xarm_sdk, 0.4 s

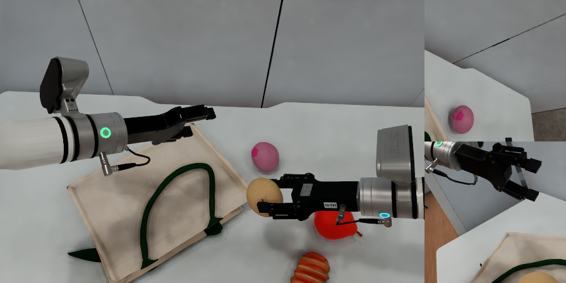R 355 -36 226, 16 88 -44, 86 -35 -38, 55. L 447 90 295, 47 -73 -49, -2 -56 82, 63. Camera 116 51 792, 51 2 -86, 4 -100 0
right.set_servo_cartesian([355.5, -36.2, 226.1, -138.9, -54.5, 32.6])
right.set_gripper_position(738)
left.set_servo_cartesian([446.8, 90.0, 295.2, 120.8, -16.2, 23.2])
left.set_gripper_position(850)

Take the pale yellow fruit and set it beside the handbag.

right.set_servo_cartesian([370.2, -28.5, 284.4, -128.5, -58.5, 35.1])
right.set_gripper_position(197)
left.set_servo_cartesian([383.5, 38.9, 318.6, 119.1, 2.3, 12.5])
